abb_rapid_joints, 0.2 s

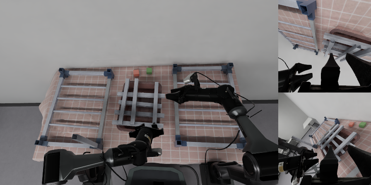R joints 6 85 -59 72 61 -62, 313 -82 257, 24 87 -43, 65 -47 -59, 49. L joints -76 83 -61 41 62 78, 181 22 198, 60 -14 -79, -3 98 -20, 44. Camera 5 -2 941, 42 9 -90, 0 -100 -9
T_ROB_R: MoveAbsJ [5.7,85.5,-58.6,72.5,61.3,-62.4], vmax, fine, tool0;
T_ROB_R: g_MoveTo 48.8;
T_ROB_L: MoveAbsJ [-76.4,83.2,-60.9,41.1,61.5,78.1], vmax, fine, tool0;
T_ROB_L: g_MoveTo 44.4;

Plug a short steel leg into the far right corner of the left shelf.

T_ROB_R: MoveAbsJ [5.4,85.7,-58.6,72.8,63.1,-62.9], vmax, fine, tool0;
T_ROB_R: g_MoveTo 50.4;
T_ROB_L: MoveAbsJ [-77.5,87.8,-62.8,43.6,63.0,80.3], vmax, fine, tool0;
T_ROB_L: g_MoveTo 43.7;
